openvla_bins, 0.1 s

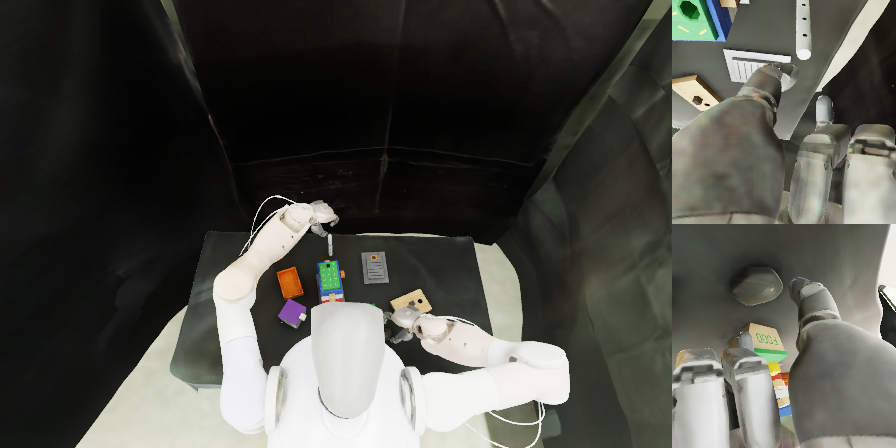R 205 395 1301, -24 61 76, 27 79 -55, 58, tips -54 -63 202, -50 -132 201, -22 -78 97, -3 -80 91, 16 -86 80. L -30 17 1363, 9 44 89, 58 -75 32, 31, tips -45 76 196, -42 116 196, -25 78 97, -3 80 93, 15 86 83. Camera 1352, -1 -56 -83

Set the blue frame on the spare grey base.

128 127 127 128 128 128 162 128 128 128 128 128 128 128 128 128 128 128 128 128 128 128 128 128 128 128 128 128 87 128 128 128 128 128 128 128 128 128 128 128 128 128 128 128
